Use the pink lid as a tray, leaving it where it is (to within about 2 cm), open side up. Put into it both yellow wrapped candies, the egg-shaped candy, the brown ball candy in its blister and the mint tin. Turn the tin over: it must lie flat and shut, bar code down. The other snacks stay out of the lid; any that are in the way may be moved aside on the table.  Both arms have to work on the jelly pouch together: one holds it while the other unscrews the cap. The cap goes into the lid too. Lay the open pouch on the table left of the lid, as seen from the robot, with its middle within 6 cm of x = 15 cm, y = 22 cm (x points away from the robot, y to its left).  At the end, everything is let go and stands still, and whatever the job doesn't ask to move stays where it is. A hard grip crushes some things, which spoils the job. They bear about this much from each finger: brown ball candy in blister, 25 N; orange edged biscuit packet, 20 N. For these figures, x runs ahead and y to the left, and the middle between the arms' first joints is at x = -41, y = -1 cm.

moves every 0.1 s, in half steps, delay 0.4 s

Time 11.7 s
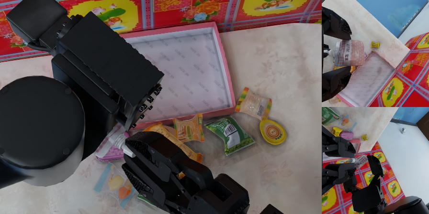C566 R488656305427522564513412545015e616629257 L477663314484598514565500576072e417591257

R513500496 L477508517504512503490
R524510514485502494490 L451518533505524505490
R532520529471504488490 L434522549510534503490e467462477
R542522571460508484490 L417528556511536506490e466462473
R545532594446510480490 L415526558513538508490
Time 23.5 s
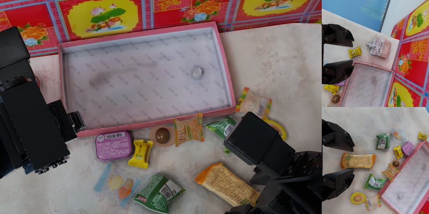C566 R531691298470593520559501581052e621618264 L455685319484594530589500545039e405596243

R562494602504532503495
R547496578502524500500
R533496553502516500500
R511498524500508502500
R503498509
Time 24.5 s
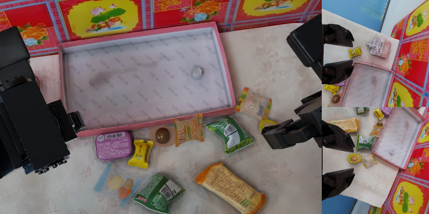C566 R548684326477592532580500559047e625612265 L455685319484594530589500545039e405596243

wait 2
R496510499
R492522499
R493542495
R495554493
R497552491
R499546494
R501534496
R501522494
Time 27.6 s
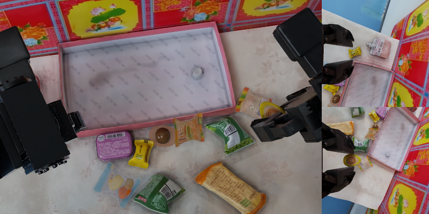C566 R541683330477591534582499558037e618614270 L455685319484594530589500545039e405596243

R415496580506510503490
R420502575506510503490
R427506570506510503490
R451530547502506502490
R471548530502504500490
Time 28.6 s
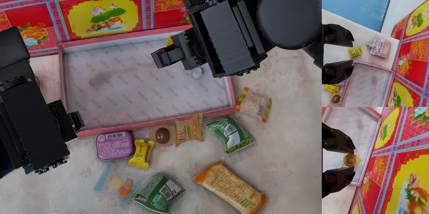C566 R505689361477587544588500547037e581615284 L455685319484594530589500545039e405596243

R500502498500500500516
R500500500500500500513
R500500500500500500506
hold
hold
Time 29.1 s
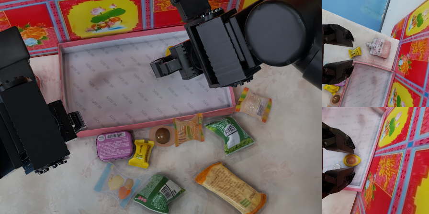C566 R506695361477587544588499547046e579617284 L455685319484594530589500545039e405596243

hold
R500492500 L502516498508506503500
R500486500 L504532499514512504500
R500470502 L505550491513516506500
R500458502 L503552494517518509500
R499450504 L503544494509512505500
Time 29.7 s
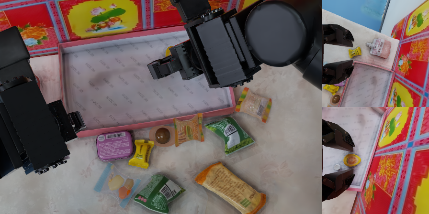C566 R506695361477587544588499547052e580616284 L455685320484593533590500543039e405597243

R499448504 L501536494
R499448504 L499536492
R500500500 L500500500500500500500
R500500500 L500500500
R503500494 L500506502
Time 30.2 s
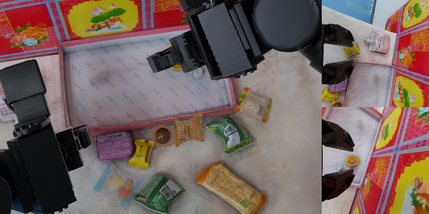C566 R506686360478587544588499547052e581615285 L456692320484588546594500533039e405601241

R500490502
R502496502
hold
hold
hold
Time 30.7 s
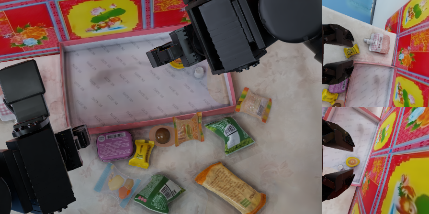C566 R506683360477587544588499547052e581614285 L455693320484588546594500534039e405601241

L502504498
L501506496
L501510494498500500500
L501516494496500499500
L501522494
L501530494
L500500500500500500500
L500500500
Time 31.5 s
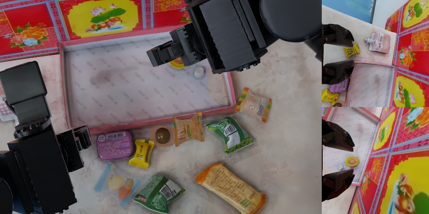C566 R506683360477587544588499547052e582614285 L456693320484588546594500533039e405601241

hold
hold
hold
hold
L499498494498502500500
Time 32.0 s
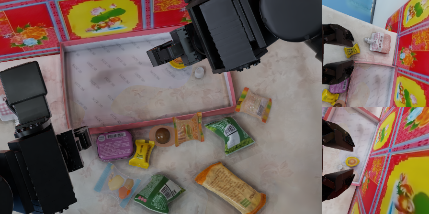C566 R506683360477587544588499547052e582614285 L456693320484588545594500533039e405601241

L498498490498506500500
L497498491
L498504498
L502508502
L502512502
L502514500
L500516500
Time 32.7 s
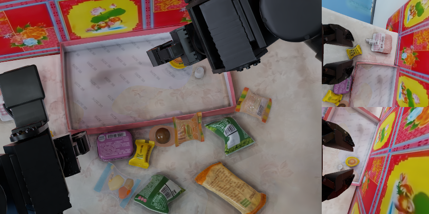C566 R506683360477587544588499547052e582614285 L455694318485588545595500531039e404601240

L500510500
L502510502
L502512502
L502508500
hold
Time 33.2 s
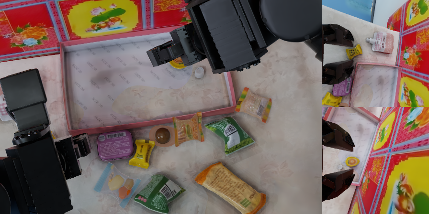C566 R506683360477587544588499547052e582614285 L455697318485588545595500531039e405602240

hold
hold
hold
L499500504
L499500506
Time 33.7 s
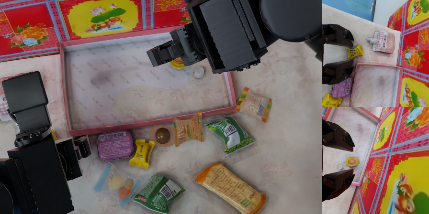C566 R506683360477587544588499547052e582614285 L456698318485588545595500531039e405602240

L499502504500500500481
L500502500498502500481
L498502498498500500484
L498502498498500500484
L499496496500500500484
L499492494
L501474494
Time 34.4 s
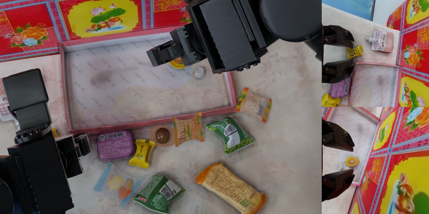C566 R506683360477587544588499547052e582614285 L456698319486588545595500530036e405602241

L501458496
L502442500
L500436502
L501448504
L501462504
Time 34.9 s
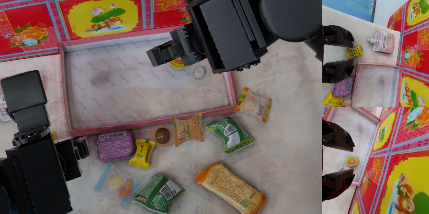C566 R506683360477587544588499547052e582614285 L456694317486589544595500530035e404600239

L500480502
L499490504
L500494502
L500494502
L500494502
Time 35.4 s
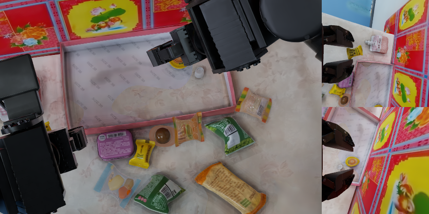C566 R506683360477587544588499547052e582614285 L456684317486588545595500530035e402597238

L499494504
L500496502
hold
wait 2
R510496487500496500500 L510500516500502500490
R522492473502492500500 L518500531500506500490
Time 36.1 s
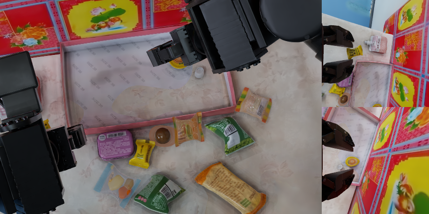C566 R506683360477587544588499547052e585614284 L456683317486588545595500530035e403596240

R544484446504486503500 L537496562500512500490
R558478424503478505500 L549494582500516500490
R567472413505476505500 L558490598502518500490
R567468405507474507500 L558492602502518500490
R569470403507472507500 L556498597500518500490e573506563
R571470405507474505500 L551504590500516500490e577510556
R566470411507476505500e603466422 L539530562500512498490
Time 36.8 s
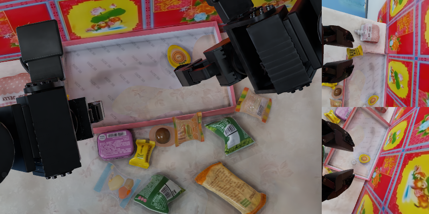C566 R519678347469585543581500558052e604615277 L465683333490589546598501519035e412596250

R564472412507476505500e595452417 L523550538500508500490
R546478434505482505500 L506564513
R529486454504488503500 L502562498
R512494475 L499546496
R501500492 L499528496
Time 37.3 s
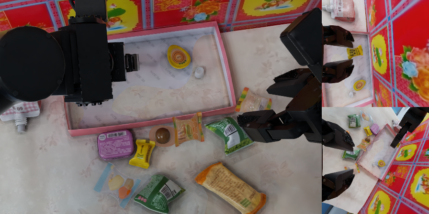C566 R538671324455580539566500575052e631608262 L476687353497588547600500507035e427597263

L500512500502500500514
L502506498500500500511
L503504496500500500509
L502504498
hold
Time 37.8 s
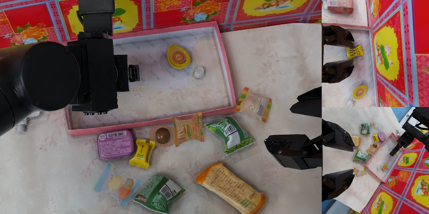C566 R542669318453579538562500578052e639601254 L476696353497588547600500506036e431601264

hold
hold
hold
hold
hold
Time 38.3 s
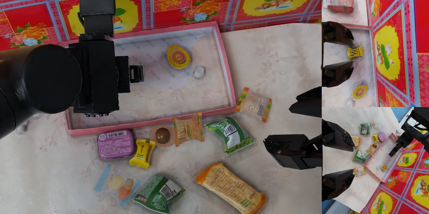C566 R542669318452579538562500578052e639601254 L477696353497588547600500507045e431601264

hold
L500484500
L500470500
L499448490498498500510
L501436478496498499510
L508450447492496497521
L512472419490492497516
L515494399486492496517e457528461
L516504391484492498511e464536458
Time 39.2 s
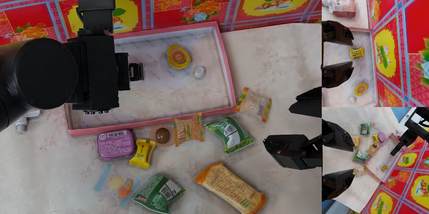C566 R542669318452579538562500578052e639601254 L477689349496589545600501507052e427600262

L514504417488494496506
L512502445492496497500
L502498476
L501498492
hold
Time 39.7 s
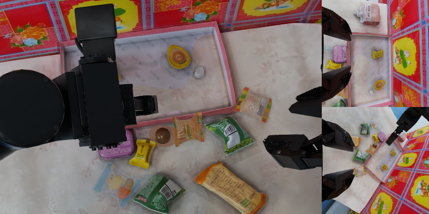C566 R542669318452579538562500578052e639601254 L480686326495594535599501514074e419602255

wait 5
L500510500
L502522502500498500500
L502540502
L504554499
L501552496
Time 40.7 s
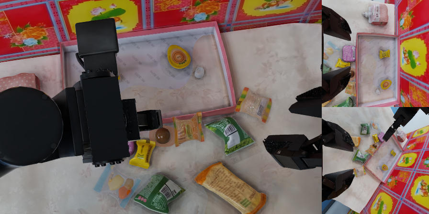C566 R542669318452579538562500578052e639601254 L480686323494594533599500515074e418604254

L501544496
L500530498
L502522498
L502512498500500500477
L500506498500500500477
